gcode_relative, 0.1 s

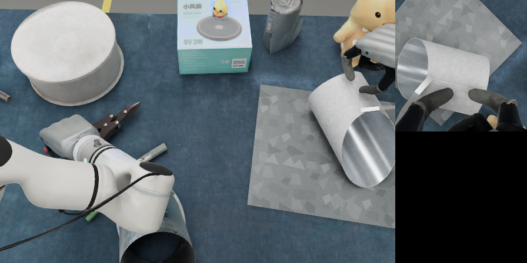R 493 -293 143, -12 17 -98, 82 57 0, 20, tips 11 99 112, 1 121 140, -13 87 93, -29 86 83, -46 85 74. L 376 234 30, -5 -4 -100, 70 71 -7, 14, tips -14 102 112, 1 122 141, 11 88 85, 26 89 73, 44 91 67. Camera 100 2 751, 42 1 -91, 3 -100 0

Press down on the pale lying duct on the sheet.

T1 G91 G1 X0.0 Y0.7 Z-3.0 A0.0 B0.0 C0.0 S19.9
T2 G91 G1 X0.6 Y-14.7 Z6.5 A-0.1 B0.0 C-3.7 S0.0
